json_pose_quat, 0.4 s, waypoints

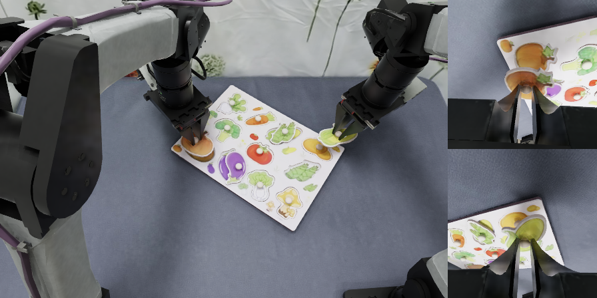R 317 -206 71, 5 0 -100, -88 -48 -5, 13. L 324 90 65, 5 -2 -100, 58 -81 4, 13. Camera -8 72 584, 50 -7 -86, -7 -100 4
{"right": {"position": [0.317, -0.206, 0.071], "rotation": [0.014, -0.860, 0.510, -0.021], "gripper": 0.013}, "left": {"position": [0.324, 0.090, 0.065], "rotation": [0.016, 0.952, 0.305, 0.021], "gripper": 0.013}}

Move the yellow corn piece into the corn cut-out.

{"right": {"position": [0.338, -0.245, 0.065], "rotation": [-0.001, -0.868, 0.497, -0.003], "gripper": 0.000}, "left": {"position": [0.336, 0.084, 0.049], "rotation": [-0.003, 0.965, 0.261, 0.020], "gripper": 0.000}}
